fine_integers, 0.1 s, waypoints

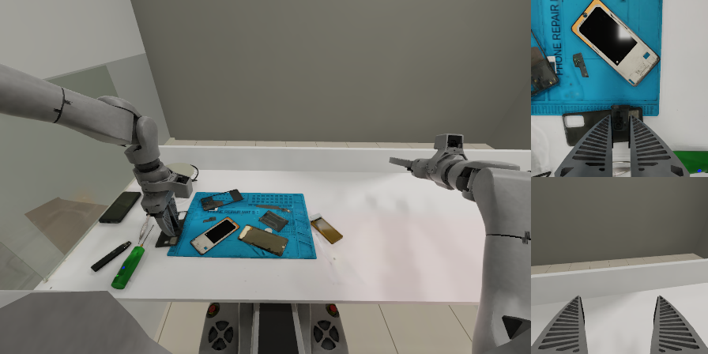R 402 -486 176, 89 -19 -43, -21 -98 0, 119. L 225 326 39, -1 0 -100, -100 4 1, 28. Base. Camera -235 26 581, 81 0 -59, 0 -100 0
40236,-48608,17606,25511,-2687,16185,11896,22520,32591,3926,21800,-22588,-84,2776,0,0,0

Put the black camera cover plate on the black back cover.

40232,-48610,17699,25478,-2625,16173,11884,20662,34433,3543,22683,-21643,14,2375,-31,40,-2
